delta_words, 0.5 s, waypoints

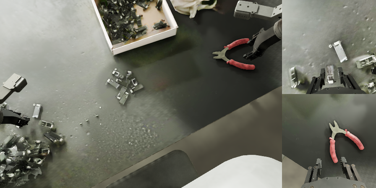R 342 747 405, -23 97 10, 38 -1 92, 44. L -396 862 214, 12 97 23, 89 0 -46, 29. Camera 885, 0 95 33, 100 0 0

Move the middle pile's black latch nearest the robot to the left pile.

R right 0 tipaway 0 open 1 L right 15 up 102 tipaway 0 open 1
